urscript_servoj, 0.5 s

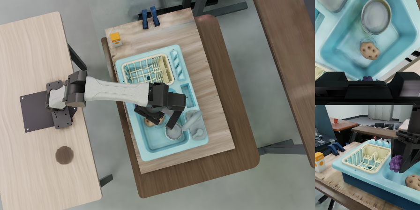R joints -19 123 114 -87 4 27, 333 -107 123, -12 -3 -99, -71 -70 11, 44. Camera 343 -289 1224, 5 15 -99, 97 -26 1
servoj([-0.3358, 2.1532, 1.9861, -1.5168, 0.0638, 0.4668])
rq_move(105)

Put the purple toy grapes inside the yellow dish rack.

servoj([-0.3327, 2.1400, 2.0090, -1.5000, 0.0698, 0.4704])
rq_move(255)
